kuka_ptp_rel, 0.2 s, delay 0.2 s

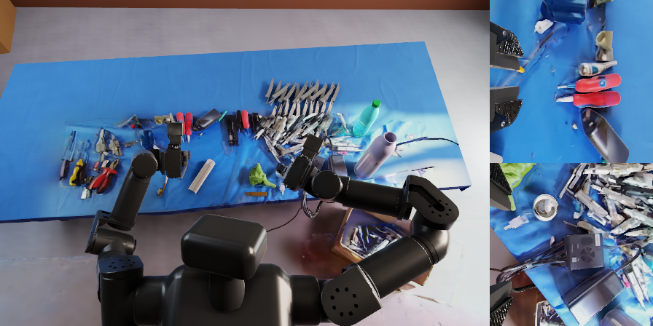R joints -100 -64 109 -135 -152 -16 -83, 410 -226 135, 32 -19 -93, -50 -87 0, 82. L joints -34 28 -21 -98 96 67 78, 549 226 61, 56 14 -82, 7 -99 -12, 21. Camera -39 -32 1178, 44 0 -90, 0 -100 0

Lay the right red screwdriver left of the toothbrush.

R: GRIP(82.2)
L: PTP_REL {A1 -3.44, A2 -1.96, A3 -2.35, A4 7.32, A5 -5.00, A6 -2.56, A7 -4.79}
L: GRIP(19.4)
